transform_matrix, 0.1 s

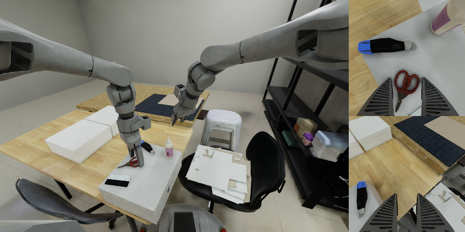R 413 24 217, 44 25 -86, 50 -87 0, 49. L 242 219 121, 0 0 -100, -72 -70 0, 75. Base. Camera -233 26 628, 87 2 -50, 1 -100 -2
right matrix: 0.749 0.497 0.438 0.413 0.428 -0.867 0.254 0.024 0.506 -0.002 -0.862 0.217; gripper: 0.049
left matrix: 0.695 -0.719 0.002 0.242 -0.719 -0.695 0.004 0.219 -0.002 -0.004 -1.000 0.121; gripper: 0.075
base: 0.000 0.000 0.000

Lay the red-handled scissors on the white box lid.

right gripper: 0.050
left matrix: 0.700 -0.715 -0.007 0.238 -0.714 -0.700 0.011 0.223 -0.012 -0.003 -1.000 0.121; gripper: 0.077
